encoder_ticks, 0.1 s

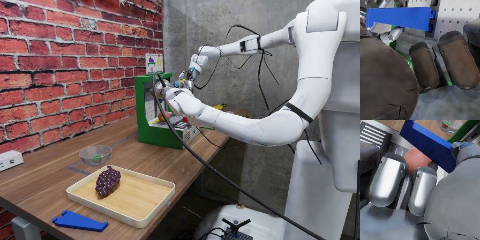R joints 23 -43 -90 -75 142 -50 -29, 608 16 220, 21 97 -9, 20 5 98, 26, tips -18 -139 246, -18 -176 248, -3 -137 150, 18 -140 143, 34 -152 127. L joints 57 23 0 -104 26 -20 -10, 561 87 245, 22 -83 -52, 95 7 29, 75, tips -55 123 240, -56 211 239, -19 146 142, 0 150 131, 19 159 122. Camera 42 970 418, 45 -85 -28, -88 -47 0
2314,1564,1028,1196,3659,1479,1721,26,-18,-139,246,-18,-176,248,-3,-137,150,18,-140,143,34,-152,127,2696,2311,2046,870,2342,1819,1932,75,-55,123,240,-56,211,239,-19,146,142,0,150,131,19,159,122

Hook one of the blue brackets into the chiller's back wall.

2316,1575,1027,1219,3653,1470,1730,0,-18,-139,246,-18,-176,248,-3,-137,150,18,-140,143,34,-152,127,2696,2311,2046,870,2342,1819,1932,78,-55,124,240,-56,211,239,-19,146,142,0,150,132,19,159,122
